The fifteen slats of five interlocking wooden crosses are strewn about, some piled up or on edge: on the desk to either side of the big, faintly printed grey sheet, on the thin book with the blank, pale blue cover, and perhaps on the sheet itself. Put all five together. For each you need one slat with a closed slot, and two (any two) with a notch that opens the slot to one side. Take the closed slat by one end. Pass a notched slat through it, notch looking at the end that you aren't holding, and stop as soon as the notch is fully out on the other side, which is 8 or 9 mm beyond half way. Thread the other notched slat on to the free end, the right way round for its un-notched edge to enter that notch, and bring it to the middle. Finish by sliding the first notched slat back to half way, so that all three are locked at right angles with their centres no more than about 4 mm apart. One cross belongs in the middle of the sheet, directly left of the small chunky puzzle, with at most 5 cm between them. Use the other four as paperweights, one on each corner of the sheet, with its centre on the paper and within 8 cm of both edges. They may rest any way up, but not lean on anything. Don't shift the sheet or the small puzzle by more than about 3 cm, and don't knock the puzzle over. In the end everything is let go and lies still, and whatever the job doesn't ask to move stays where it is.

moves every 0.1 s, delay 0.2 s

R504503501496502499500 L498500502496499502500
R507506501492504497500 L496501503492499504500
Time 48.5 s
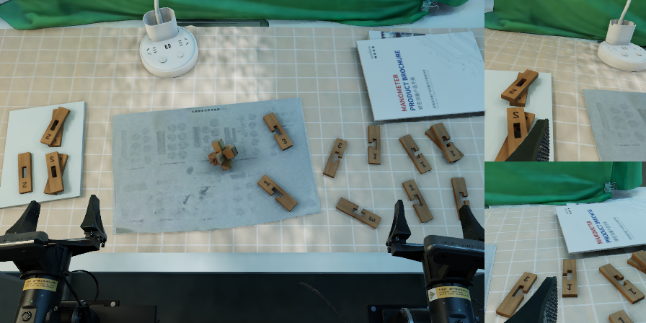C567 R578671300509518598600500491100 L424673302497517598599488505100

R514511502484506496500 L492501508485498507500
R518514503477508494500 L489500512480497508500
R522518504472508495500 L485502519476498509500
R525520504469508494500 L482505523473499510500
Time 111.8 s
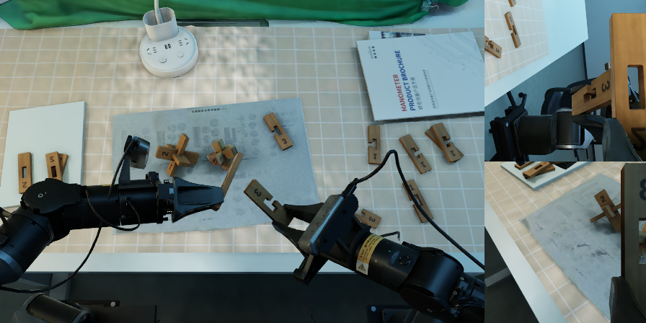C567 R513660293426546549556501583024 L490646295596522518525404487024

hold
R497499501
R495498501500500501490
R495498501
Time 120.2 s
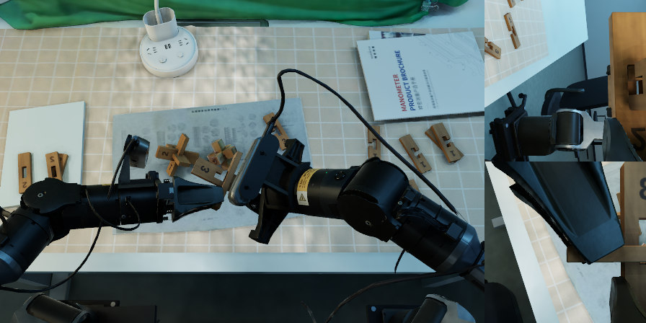C567 R497650301436571530536493593024 L490646296596522518525404486024

R501500498
R501500498
R501500498
hold
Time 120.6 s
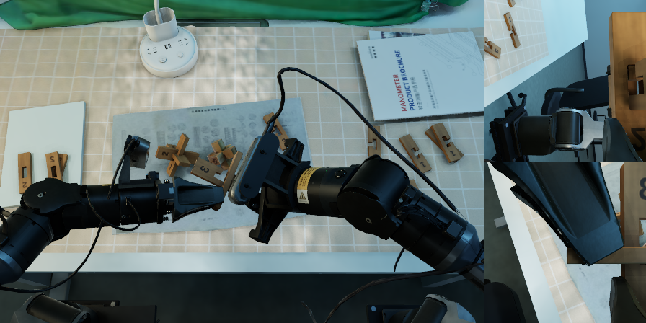C567 R497649301436571529536495593024 L490646295596522518525404487024

hold
R500500500
R500500500500500500521
R500500500500500500521
R500500500500500500516
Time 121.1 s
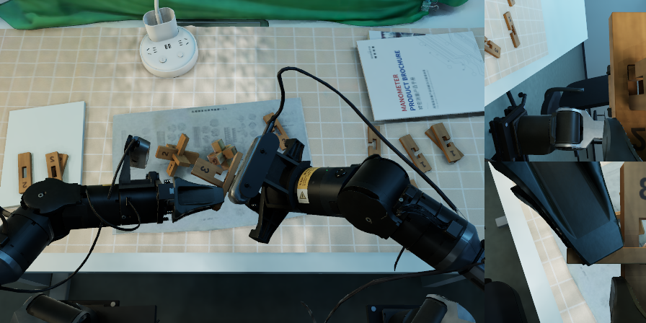C567 R497649300436571529536495593028 L490646295596522518524404487024

hold
hold
hold
hold
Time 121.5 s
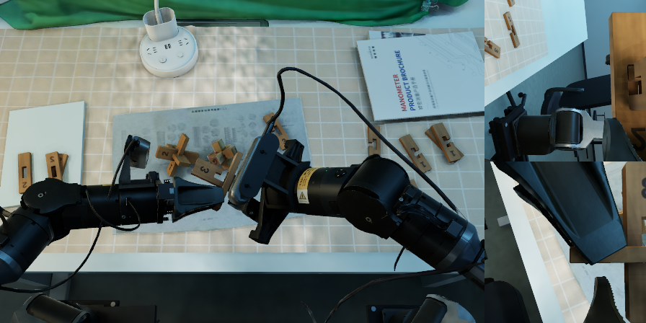C567 R497650300436571528536496593044 L490646295596522518524404487024

R505498499
R511497497
R519496493
R527496490
R529499490500501500500
R528501491
R527508497499504501500 L501502502504500503490
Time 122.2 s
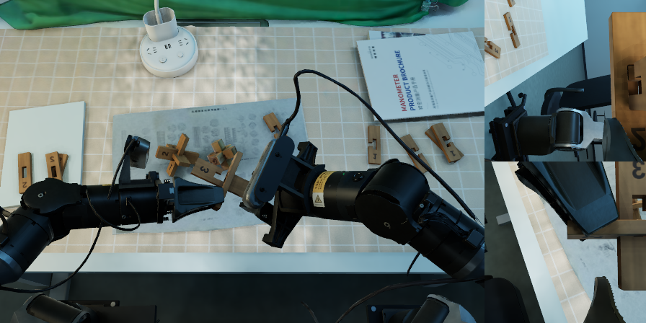C567 R504648298436571529537495593044 L490646295596522518524404487024

R527513502499507501500 L502504503509501506490
R528521511499511502500 L503507508517501512490
R528525518500515502500 L505509510524502517490
R529529525500518503500 L505511515531503522490
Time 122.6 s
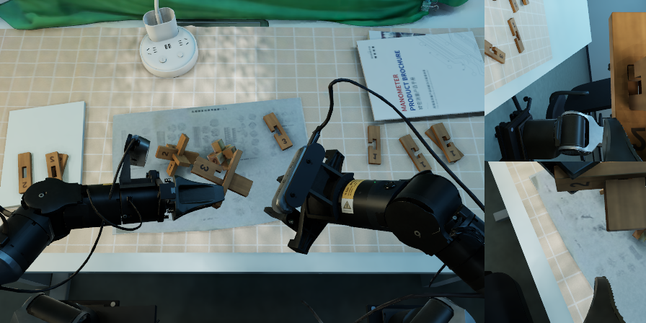C567 R513652298438572532543497590044 L491647297595525520529406480024

R530531527501520504500 L505513520535503525490
R532531528501522505500 L504514523538503526490
R532531528501522505500 L504514525539503526490
R533531529502522504500 L504513525539504526490
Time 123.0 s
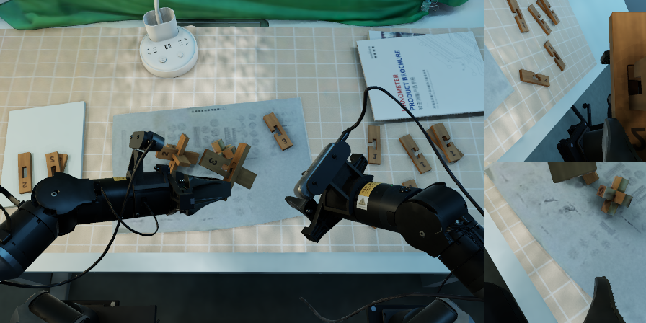C567 R523664306445571544562500579044 L493650301588538528548429448024

R533531528502522503500 L505512525540505526490
R534532527501523503500 L505511526540505525490
R536534527501523502500 L506510527540505524490
R538534525500524502500 L506508528541505524490
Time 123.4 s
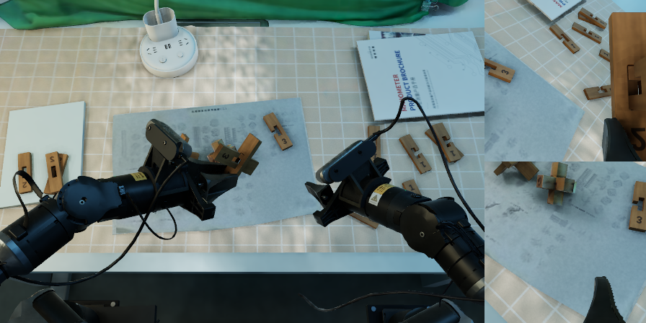C567 R534674315455568557579501561044 L494656308578546542557473423024

R539534524500524501500 L506506528541506523490
R541534522500525500500 L506506526541506523490
R542533521501526500500 L507508524541507523490
R543532519501527500500 L508509523541508523490
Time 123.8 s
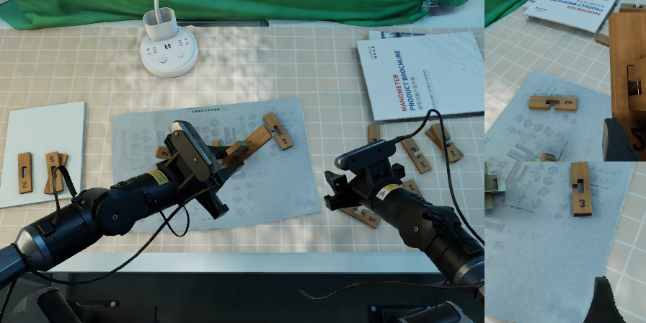C567 R546685322470569567592503538044 L496659317570542557552523418024

R543530517500527500500 L509508521541509522490
R541528515500524499500 L510505520541510521490
R538526513500522498500 L511503518542511520490
R531524512500517497500 L511502517542511520490
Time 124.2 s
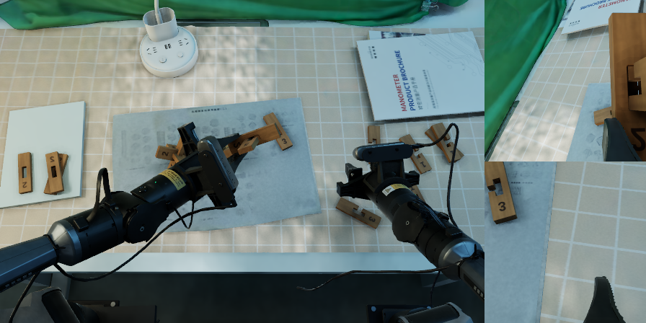C567 R559696328491569572599503510044 L498664325567532567533568435024

R526522512500513497500 L511501516542511519490
R519520512500509498500 L509502514539511517490
R512517512501506499500 L508502511536511515490
R506511511 L506502506528510511490
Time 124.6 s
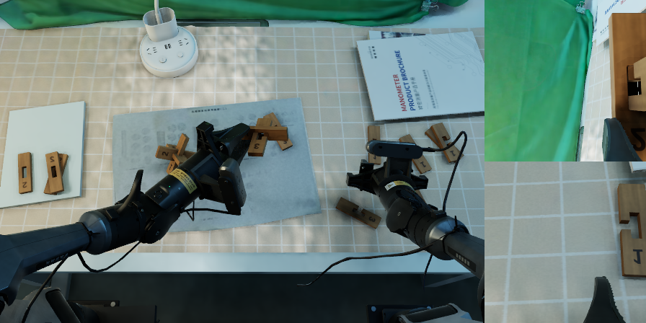C567 R568704332505570571600499494044 L501667331570516570508595470024

R503507510 L505501502521508508490
R502503507 L504499499512506504490
R502501504 L503499498506504501490
R502499502 L503499497502503500490
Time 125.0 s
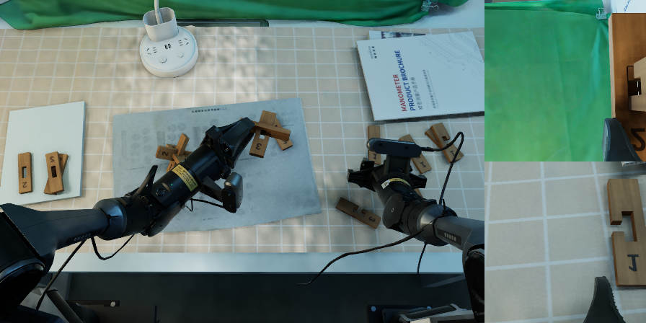C567 R569707334507570571600499492044 L502668334574507567496600495024

R502499501 L503499497
R502499501 L502499497
R502499501 L502499497
L502499498
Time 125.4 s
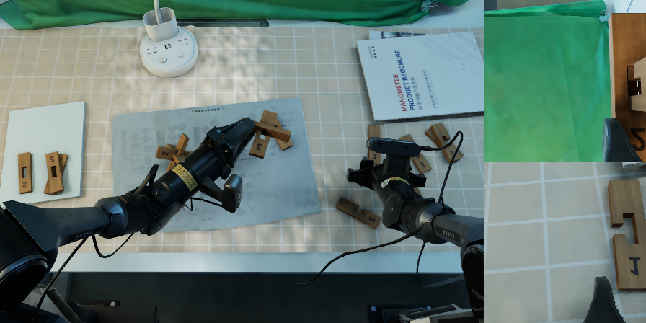C567 R569707335507570571600499492044 L502668334575506566495600496024

hold
hold
hold
hold
